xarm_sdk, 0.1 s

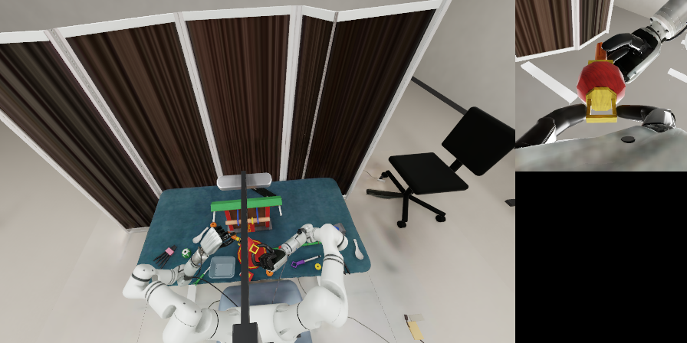R 240 -6 401, 45 76 47, -82 56 -12, 30, tips 2 102 112, -9 126 137, -14 82 80, -29 82 69, -48 84 66. L 301 86 416, 22 -91 -37, 16 -34 93, 30, tips -4 96 112, 14 121 137, 14 82 76, 29 81 63, 47 85 58. Camera -106 -20 1255, 69 -2 -73, -7 -100 -4
right.set_servo_cartesian([240.0, -6.2, 401.2, -14.4, 61.0, 43.0])
right.set_gripper_position(262)
right.move_thumb(1.5, 102.4, 111.5)
right.move_index(-9.4, 126.3, 137.1)
right.move_middle(-13.6, 82.2, 79.8)
right.move_ring(-29.1, 81.9, 68.7)
right.move_little(-48.3, 84.2, 66.1)
left.set_servo_cartesian([301.0, 85.6, 416.1, 111.5, 3.9, 14.9])
left.set_gripper_position(265)
left.move_thumb(-4.2, 96.0, 112.4)
left.move_index(13.6, 120.5, 137.3)
left.move_middle(13.9, 82.4, 75.7)
left.move_ring(28.8, 81.4, 63.5)
left.move_little(46.8, 85.2, 58.1)

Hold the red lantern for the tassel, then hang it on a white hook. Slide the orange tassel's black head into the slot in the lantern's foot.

right.set_servo_cartesian([239.9, -5.3, 398.3, -15.2, 61.3, 42.3])
right.set_gripper_position(0)
right.move_thumb(1.5, 102.2, 111.8)
right.move_index(-9.4, 125.6, 137.0)
left.set_servo_cartesian([300.1, 85.6, 419.2, 110.9, 4.0, 14.7])
left.set_gripper_position(324)
left.move_thumb(-4.3, 96.3, 111.9)
left.move_index(13.6, 120.0, 137.2)
left.move_middle(13.9, 82.4, 75.6)
